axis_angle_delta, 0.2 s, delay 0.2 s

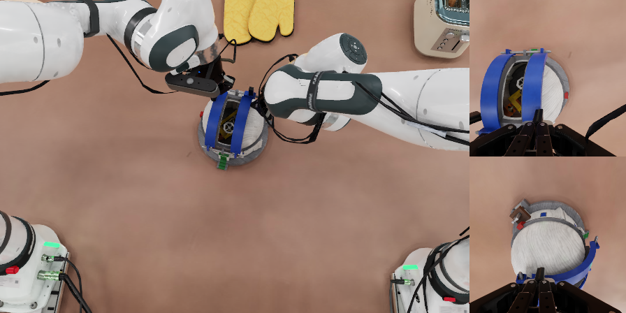R 381 -49 185, 11 48 -87, -98 20 -2, 1. L 397 61 195, -6 -10 -99, 23 97 -11, 1. Camera -143 -27 1090, 38 3 -92, 6 -100 0

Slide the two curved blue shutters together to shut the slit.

right position: 0.8 1.7 -0.6; rotation: -0.01 0.74 -0.67 1.4; gripper: 0.1
left position: 0.8 -1.3 -1.0; rotation: 0.66 -0.63 0.40 1.7; gripper: 0.1
